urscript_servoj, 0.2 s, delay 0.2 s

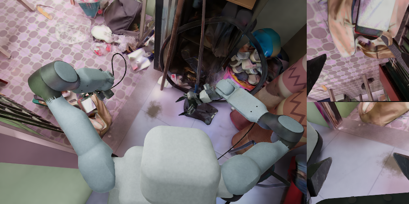R joints 2 39 -62 82 48 1 -65, 384 -70 313, -27 79 -55, 96 19 -19, 91. L joints -57 -57 141 -97 -8 18 45, 453 475 302, 12 52 -85, -82 53 21, 101. Camera 3 53 1427, 35 2 -94, 7 -100 1
servoj([0.0290, 0.6726, -1.0824, 1.4386, 0.8450, 0.0087, -1.1315]) # right
rq_move(26) # right
servoj([-1.0018, -0.9865, 2.4679, -1.7011, -0.1476, 0.3115, 0.7863]) # left
rq_move(0) # left

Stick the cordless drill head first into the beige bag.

rq_move(25) # right
servoj([-1.0138, -0.9259, 2.5047, -1.5534, -0.1327, 0.1062, 0.7748]) # left
